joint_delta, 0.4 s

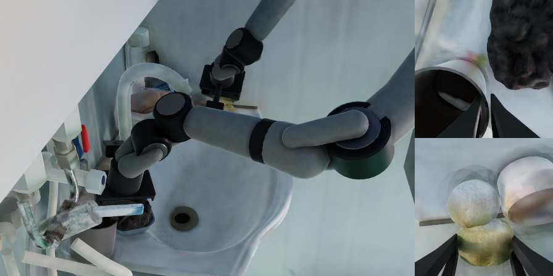R joints -90 16 -117 -72 29 53 -48, 459 -252 189, 3 -55 -84, 100 -6 7, 49. L joints -49 33 -43 -79 -10 49 -58, 590 240 192, 27 -6 -96, -86 -47 -21, 9. Camera 312 909 830, 14 -82 -55, -99 -16 0

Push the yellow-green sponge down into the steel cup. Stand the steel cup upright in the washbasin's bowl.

R500500500500500500500489 L502501499496501503502491
